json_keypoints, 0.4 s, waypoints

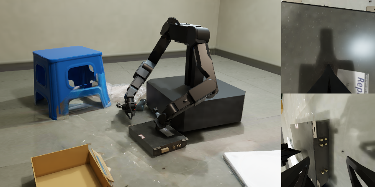R 412 41 90, 9 75 -66, 10 -66 -74, 69. L 312 265 79, 19 -56 -81, -95 -31 -1, 0. Camera 944 1691 897, -32 -88 -34, -94 34 0
{"right": {"points": [400.8, -49.4, 168.5, 407.3, 69.9, 122.6, 416.2, 11.2, 56.8]}, "left": {"points": [289.3, 332.4, 175.5, 302.5, 262.2, 78.6, 321.5, 268.3, 78.8]}}

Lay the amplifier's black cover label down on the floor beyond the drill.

{"right": {"points": [400.8, -49.3, 168.5, 407.3, 69.9, 122.5, 416.2, 11.3, 56.9]}, "left": {"points": [285.1, 325.9, 166.2, 297.4, 256.9, 68.2, 316.4, 263.1, 68.3]}}
